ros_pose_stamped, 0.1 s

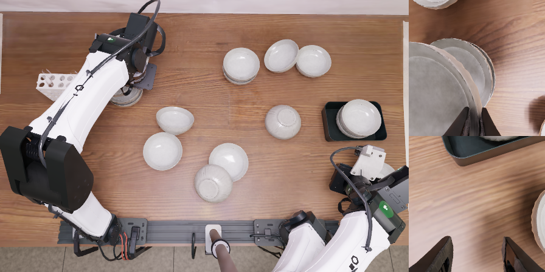R 164 -389 104, 52 -23 -82, -32 -94 6, 39. L 411 189 146, 32 24 -91, -11 -95 -29, 9. Camera 59 -4 785, 28 -1 -96, 1 -100 1
right_pose: {position: {x: 0.1638, y: -0.3892, z: 0.1044}, orientation: {x: 0.942, y: -0.148, z: 0.290, w: 0.075}}
right_gripper: {position: 0.0389}
left_pose: {position: {x: 0.4113, y: 0.1890, z: 0.1460}, orientation: {x: -0.976, y: 0.077, z: -0.154, w: 0.137}}
left_gripper: {position: 0.0095}

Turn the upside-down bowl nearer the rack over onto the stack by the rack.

right_pose: {position: {x: 0.1530, y: -0.4122, z: 0.0960}, orientation: {x: 0.939, y: -0.146, z: 0.285, w: 0.130}}
right_gripper: {position: 0.0381}
left_pose: {position: {x: 0.4117, y: 0.1901, z: 0.1448}, orientation: {x: -0.976, y: 0.075, z: -0.153, w: 0.138}}
left_gripper: {position: 0.0000}
